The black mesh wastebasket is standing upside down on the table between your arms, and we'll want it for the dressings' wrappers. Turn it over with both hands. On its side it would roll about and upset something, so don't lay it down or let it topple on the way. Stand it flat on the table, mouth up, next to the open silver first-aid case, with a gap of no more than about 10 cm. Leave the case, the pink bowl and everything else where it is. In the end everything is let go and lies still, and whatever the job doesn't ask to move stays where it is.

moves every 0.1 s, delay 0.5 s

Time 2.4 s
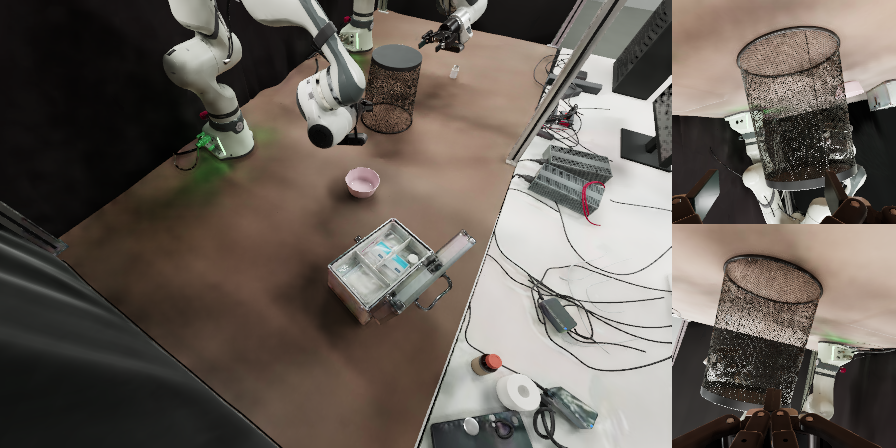C556 R523642476538524589408520534000e430533454 L595643574428527436562483423088e581541675

R510513514508507501500 L489513486498495507500
R509510511506506501500 L492510489498496506500
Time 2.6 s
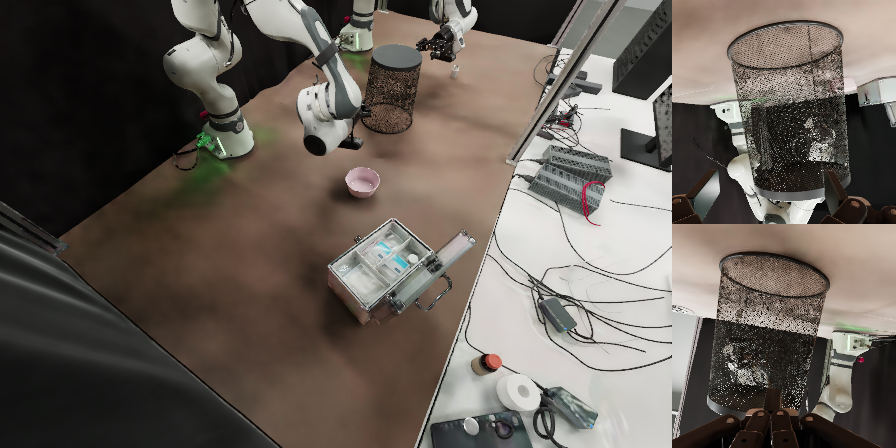C556 R525647482545516588411515543000e434536452 L591648570430519431568487428088e585545673

R508508511505505501500 L493508490498496505500
R506505508504503500500 L496505492499497504500
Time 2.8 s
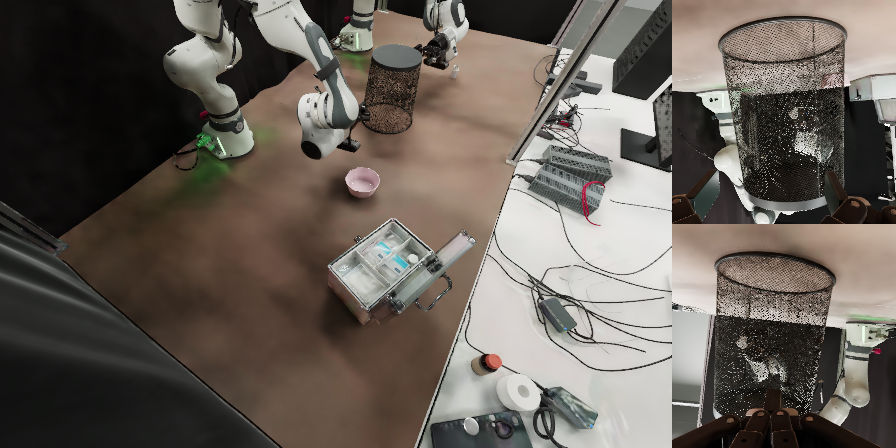C556 R526651486551510586414509550000e438539450 L587651566433512427573492432088e588548671

R504504505503503500500 L496503493499498503500
R503502502 L498502497
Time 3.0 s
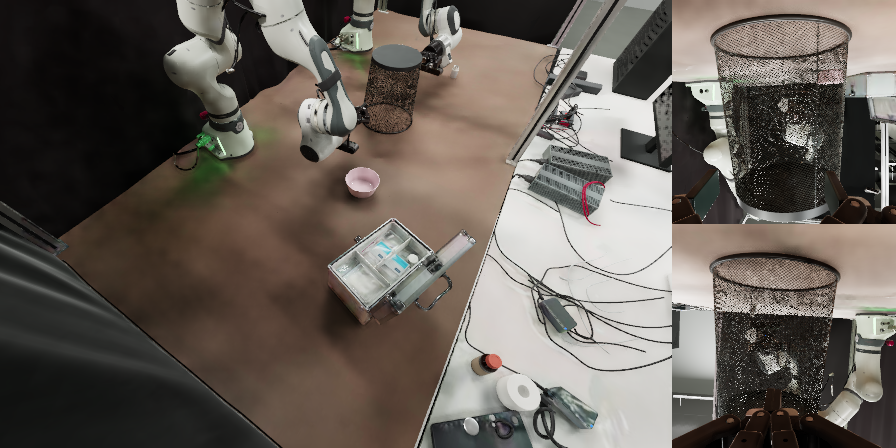C556 R528654489555506583416505555000e442542448 L585654563435507424576495435088e590551670

R502500501 L500501498
hold
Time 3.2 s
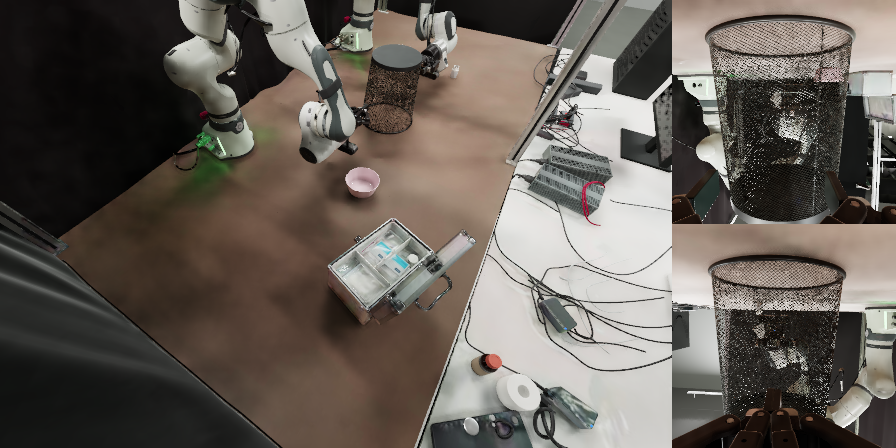C556 R530656492558503581419502558000e445544447 L583657561437503422578498437088e592554668

L501498499
hold
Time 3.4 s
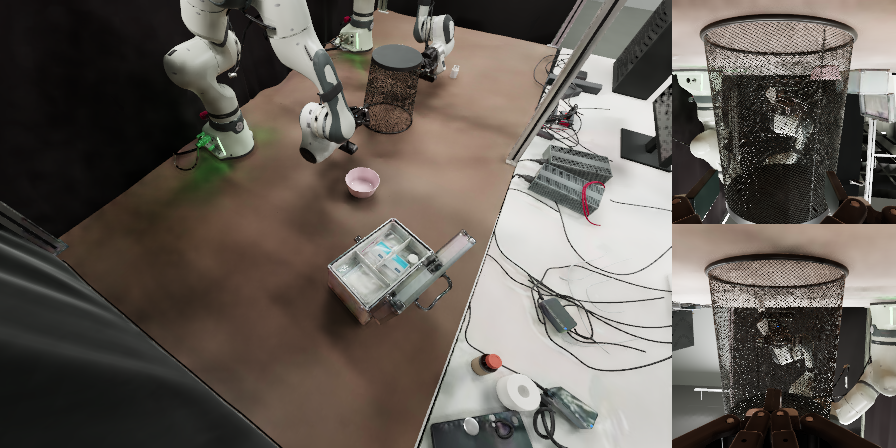C556 R531657493560501580420500560000e446545447 L582657560439501421579500439088e593555668

hold
R508503511 L490501489
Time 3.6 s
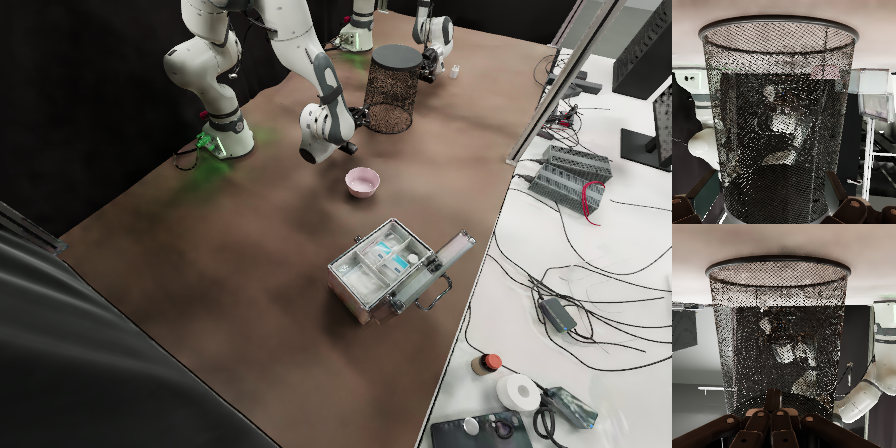C556 R531658494561500580420499561000e447546447 L581658559439500421579500439088e593556667

R516505523 L480504478
R516506524 L480506477
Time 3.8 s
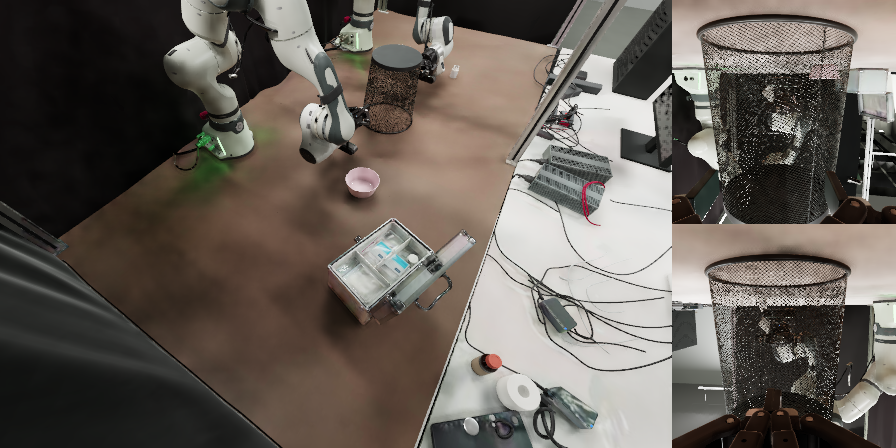C556 R531658494561500580420499561000e447546447 L582658559439500421579500439088e594556667

R516505521 L484505478
R516502517 L488502480500499500500
R514502517 L488502483
